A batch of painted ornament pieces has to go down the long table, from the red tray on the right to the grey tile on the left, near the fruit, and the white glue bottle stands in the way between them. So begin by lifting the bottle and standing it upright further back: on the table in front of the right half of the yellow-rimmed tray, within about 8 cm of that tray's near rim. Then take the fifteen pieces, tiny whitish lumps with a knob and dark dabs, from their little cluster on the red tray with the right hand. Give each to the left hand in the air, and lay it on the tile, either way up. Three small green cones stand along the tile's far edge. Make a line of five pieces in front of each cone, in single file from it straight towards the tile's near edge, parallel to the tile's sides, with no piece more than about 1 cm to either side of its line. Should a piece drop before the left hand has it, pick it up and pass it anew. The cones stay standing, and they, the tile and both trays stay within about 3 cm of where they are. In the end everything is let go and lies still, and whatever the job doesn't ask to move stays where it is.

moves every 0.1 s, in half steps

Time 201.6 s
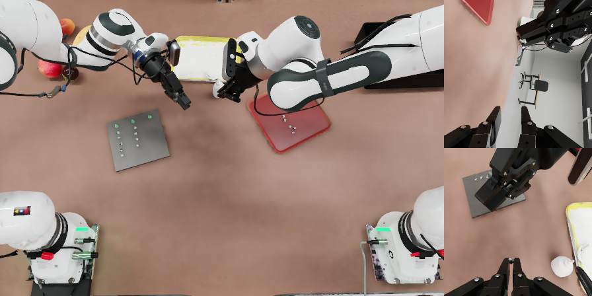C570 R498715375443582501505502600008e625609326 L472714364563523426522403489029e377623339

R430472482504484542492 L574468548476480450500
R454484484498492526492 L556478542486484466500
R472488488494496514492 L544482534492488478500
R486488490494498506492 L536486530494490484500
R492486490494500502492 L534490528496490488500
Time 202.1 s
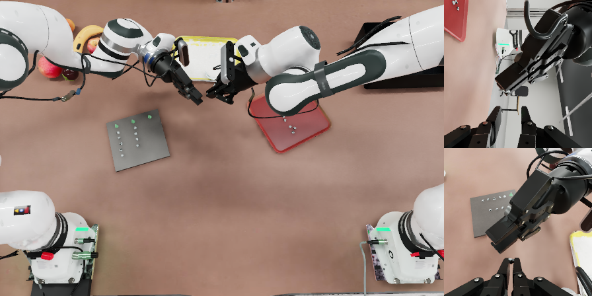C570 R489714374430571501498498600008e628617334 L482710367569504428504400498029e376633345

R496486488 L530494526496490490500
R496488486 L530500524496490492500
R498490486494500500492 L526502524496490492500
R498490488494500500492 L522504524496490492500
R500492488494500500492 L520504524494490492500
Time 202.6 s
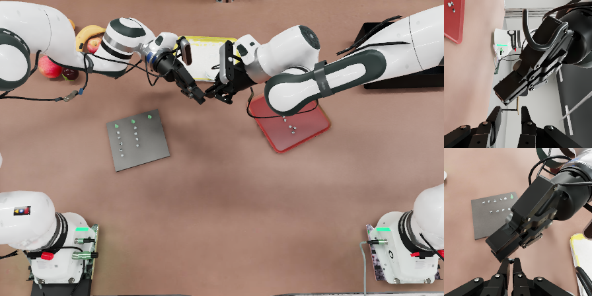C570 R488713374429570500498497600008e628617334 L484709367569504427503400498029e377633345

R504494492494500500492 L518504524494490492500
R506498494494502498492 L516504524494490494500
R506502496494502498492 L516502524496490494500
R504504496 L514504522496490494500
R502502496 L510504516498492496500
